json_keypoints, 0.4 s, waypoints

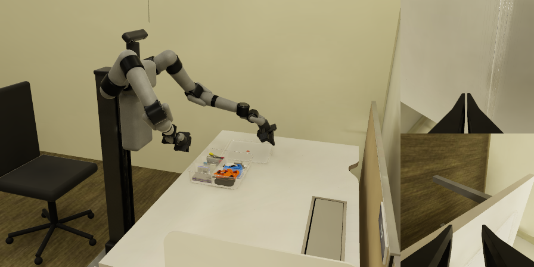R 177 176 51, 5 72 -69, -2 69 72, 31. L 589 366 65, 45 18 -88, -89 -5 -46, 2. Camera 943 -1638 850, -34 88 -34, 93 36 0
{"right": {"points": [171.7, 89.8, 133.9, 177.9, 158.8, 32.6, 176.9, 194.0, 69.4]}, "left": {"points": [535.5, 344.2, 170.0, 579.3, 365.6, 59.8, 599.0, 366.6, 70.0]}}

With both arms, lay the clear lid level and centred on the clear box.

{"right": {"points": [171.6, 89.8, 133.9, 177.6, 158.3, 32.2, 176.6, 194.2, 69.6]}, "left": {"points": [535.1, 345.5, 163.8, 578.9, 366.6, 53.5, 599.2, 367.6, 64.2]}}
